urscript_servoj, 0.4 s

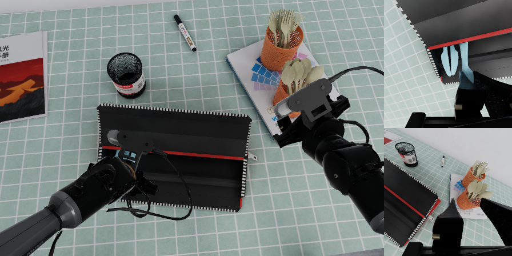R joints 9 64 -42 4 21 -22, 332 -252 201, 75 14 -65, 37 -90 23, 54. L joints -48 90 -57 19 51 -31, 258 107 66, 24 6 -97, -40 -91 -15, 22. Camera 66 -28 785, 38 -3 -92, -11 -99 -1
servoj([0.1552, 1.1101, -0.7415, 0.0696, 0.3726, -0.3757]) # right
rq_move(117) # right
servoj([-0.8404, 1.5687, -1.0009, 0.3377, 0.8907, -0.5397]) # left
rq_move(200) # left

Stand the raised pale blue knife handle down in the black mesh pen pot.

servoj([0.3236, 0.9573, -0.4434, -0.0302, -0.0478, -0.4633]) # right
rq_move(115) # right
servoj([-0.8733, 1.4322, -1.2069, 0.1684, 1.2371, -0.5147]) # left
rq_move(226) # left
